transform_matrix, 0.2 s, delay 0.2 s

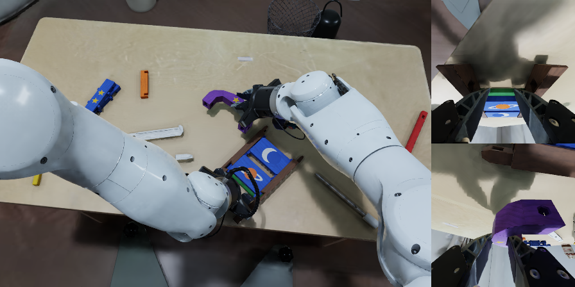R 611 -44 68, 33 62 -71, -88 47 0, 23. L 401 -82 18, 43 -30 -85, 58 81 0, 43. Camera 181 -62 745, 41 7 -91, 17 -99 0
right matrix: -0.337 -0.880 0.335 0.611 -0.620 0.475 0.625 -0.044 -0.709 0.003 -0.706 0.068; gripper: 0.023
left matrix: -0.690 0.582 0.430 0.401 0.496 0.813 -0.304 -0.082 -0.527 0.003 -0.850 0.018; gripper: 0.043

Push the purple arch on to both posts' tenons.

right matrix: -0.362 -0.855 0.371 0.605 -0.597 0.518 0.613 -0.153 -0.716 0.001 -0.698 0.079; gripper: 0.000
left matrix: -0.690 0.582 0.430 0.401 0.496 0.813 -0.305 -0.082 -0.527 0.003 -0.850 0.018; gripper: 0.045
